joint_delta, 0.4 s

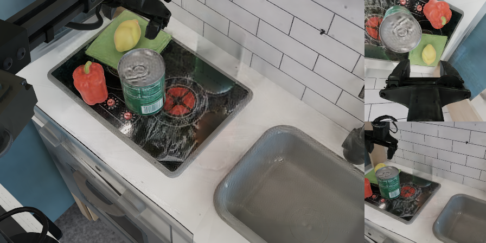R joints 16 6 13 18 59 -11, 324 129 126, 18 33 -93, -33 91 26, 51. Camera 23 -205 578, 41 33 -85, 63 -78 0

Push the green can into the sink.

R406429616616449355501
